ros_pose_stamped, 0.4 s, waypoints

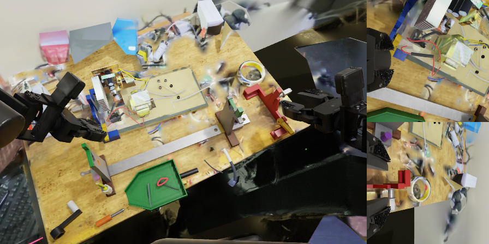R 452 -359 157, 75 20 -64, 26 -97 0, 46. L 491 203 101, 12 -43 -89, -82 -55 15, 0. Camera 157 24 823, 40 -9 -91, -21 -98 0
right_pose: {position: {x: 0.4524, y: -0.3595, z: 0.1569}, orientation: {x: -0.897, y: -0.119, z: -0.422, w: 0.053}}
right_gripper: {position: 0.0459}
left_pose: {position: {x: 0.4912, y: 0.2025, z: 0.1014}, orientation: {x: 0.865, y: -0.446, z: 0.156, w: 0.168}}
left_gripper: {position: 0.0000}

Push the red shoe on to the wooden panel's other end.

right_pose: {position: {x: 0.4887, y: -0.3559, z: 0.1207}, orientation: {x: -0.897, y: -0.118, z: -0.422, w: 0.052}}
right_gripper: {position: 0.0452}
left_pose: {position: {x: 0.4807, y: 0.1707, z: 0.1799}, orientation: {x: 0.860, y: -0.435, z: 0.236, w: 0.128}}
